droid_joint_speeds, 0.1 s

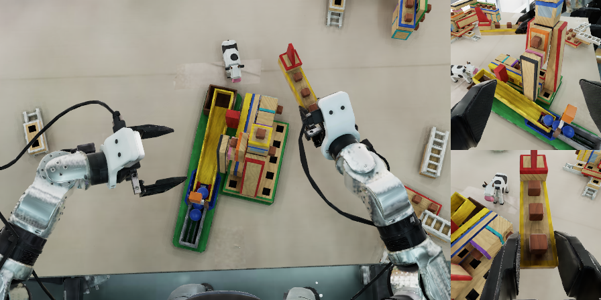R joints -43 -52 20 -2 63 43 -5, 412 -153 121, 84 32 -44, 37 -93 1, 31. L joints -58 79 -45 -2 -71 14 -50, 306 81 193, 25 -92 -31, -96 -26 0, 78. Camera 78 5 928, 31 -1 -95, -2 -100 0

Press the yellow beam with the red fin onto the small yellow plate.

[-0.72, -0.15, 0.17, 0.17, -0.01, 0.31, 0.72, 1.00, 0.00, 0.00, 0.00, 0.00, 0.00, 0.00, 0.00, 0.05]
